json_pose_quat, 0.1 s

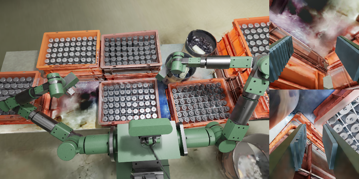R 415 -142 207, 12 14 -98, -74 68 0, 22. L 334 441 240, 16 14 -98, -68 74 0, 59. Camera -24 52 1128, 35 -1 -94, -6 -100 -1
{"right": {"position": [0.415, -0.142, 0.207], "rotation": [0.085, -0.400, 0.912, 0.039], "gripper": 0.022}, "left": {"position": [0.334, 0.441, 0.240], "rotation": [0.099, -0.362, 0.926, 0.039], "gripper": 0.059}}

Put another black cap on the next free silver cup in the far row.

{"right": {"position": [0.435, -0.206, 0.214], "rotation": [0.084, -0.416, 0.905, 0.040]}, "left": {"position": [0.335, 0.439, 0.239], "rotation": [0.098, -0.360, 0.927, 0.038], "gripper": 0.060}}
